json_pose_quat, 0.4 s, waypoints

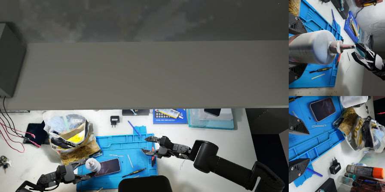R 366 -8 123, 28 80 -53, 94 -33 0, 53. L 253 261 112, 35 -83 -43, -92 -38 0, 56. Camera 60 -8 1296, 45 0 -89, -1 -100 -1
{"right": {"position": [0.366, -0.008, 0.123], "rotation": [0.281, -0.713, -0.507, -0.394], "gripper": 0.053}, "left": {"position": [0.253, 0.261, 0.112], "rotation": [0.294, 0.704, -0.471, 0.443], "gripper": 0.056}}

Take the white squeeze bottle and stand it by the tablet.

{"right": {"position": [0.396, 0.008, 0.108], "rotation": [0.245, -0.753, -0.469, -0.392], "gripper": 0.040}, "left": {"position": [0.238, 0.341, 0.115], "rotation": [0.250, 0.748, -0.404, 0.463], "gripper": 0.039}}
